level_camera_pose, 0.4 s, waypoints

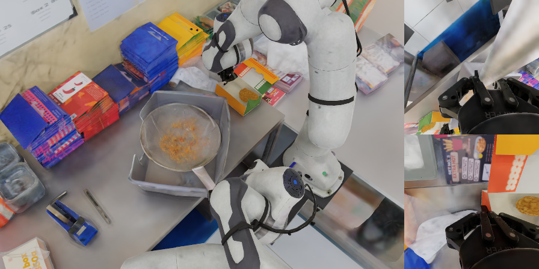R 98 1066 936, 5 100 3, 67 -1 -74, 2. L 42 953 370, -47 85 24, -88 -41 -23, 31. Camera 1098, 0 85 53, 100 0 0
R524766484505600503567499426002 L510738342453585524412459477031

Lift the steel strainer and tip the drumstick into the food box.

R524766484505600503567499426000 L510738343454585525412459477000
